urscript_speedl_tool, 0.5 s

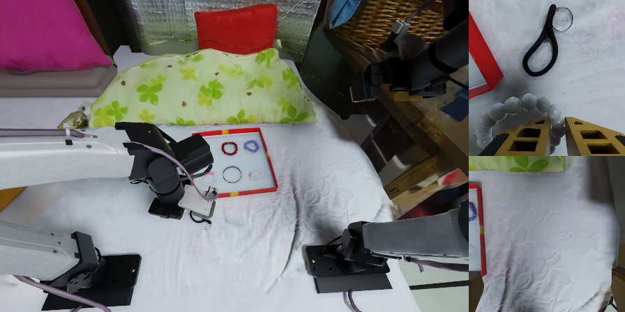R 333 247 371, -3 88 47, 100 -1 7, 94. L -127 478 195, 0 100 0, -18 0 -98, 9. Camera 556, 3 79 61, 100 -3 0

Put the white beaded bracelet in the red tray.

speedl(in_tool([0.000, 0.000, 0.000, 0.00, 0.00, 0.00]), a=5) # right
rq_move(0) # right
speedl(in_tool([0.020, -0.145, -0.004, -0.01, 0.01, -0.50]), a=5) # left
rq_move(255) # left
